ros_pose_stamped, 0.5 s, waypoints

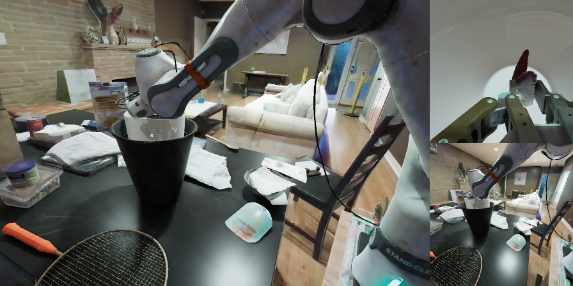R 727 42 178, 21 -25 -95, -87 -50 -6, 25. Camera 159 505 522, 52 -74 -41, -80 -59 6
pose: {position: {x: 0.7275, y: 0.0422, z: 0.1775}, orientation: {x: 0.851, y: -0.499, z: 0.155, w: 0.055}}
gripper: {position: 0.0254}

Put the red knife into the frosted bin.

pose: {position: {x: 0.7264, y: 0.0419, z: 0.1770}, orientation: {x: 0.851, y: -0.500, z: 0.153, w: 0.059}}
gripper: {position: 0.0003}
